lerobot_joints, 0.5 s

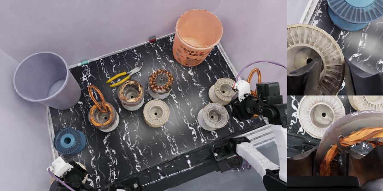R joints -12 57 71 -82 -14 -25, 165 -314 228, 41 14 -90, 28 -96 -2, 35. L joints 55 48 34 -34 22 22, 173 464 119, 67 29 -68, 40 -92 1, 39. Camera 122 145 1045, 29 -11 -95, -33 -94 0
{"right_j1.pos": -12.0, "right_j2.pos": 57.1, "right_j3.pos": 71.2, "right_j4.pos": -82.1, "right_j5.pos": -13.7, "right_j6.pos": -25.3, "right_grip.pos": 40, "left_j1.pos": 55.0, "left_j2.pos": 48.1, "left_j3.pos": 34.1, "left_j4.pos": -34.0, "left_j5.pos": 22.5, "left_j6.pos": 22.2, "left_grip.pos": 45}

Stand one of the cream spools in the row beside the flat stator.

{"right_j1.pos": -12.0, "right_j2.pos": 57.1, "right_j3.pos": 71.2, "right_j4.pos": -82.1, "right_j5.pos": -13.7, "right_j6.pos": -25.3, "right_grip.pos": 0, "left_j1.pos": 45.6, "left_j2.pos": 39.8, "left_j3.pos": 34.5, "left_j4.pos": -41.7, "left_j5.pos": 20.4, "left_j6.pos": 19.6, "left_grip.pos": 0}
